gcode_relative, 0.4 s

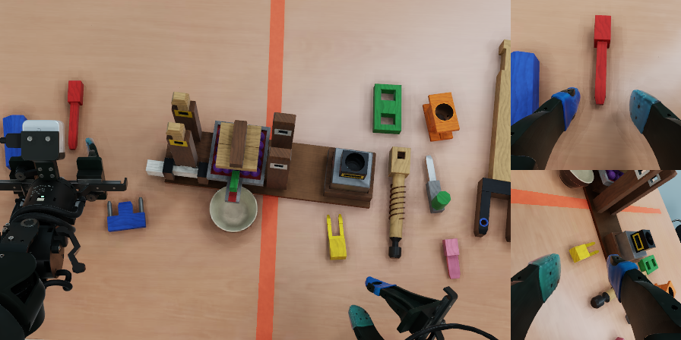R 143 -119 84, 71 59 -38, 65 -36 67, 35. L 336 252 28, 82 2 -57, 2 -100 0, 40. Camera 44 4 914, 29 1 -96, 3 -100 0

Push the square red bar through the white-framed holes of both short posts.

T1 G91 G1 X0.0 Y0.0 Z0.0 A0.0 B-0.1 C0.0 S36.0
T2 G91 G1 X5.9 Y0.8 Z-3.4 A0.0 B0.0 C0.0 S39.8
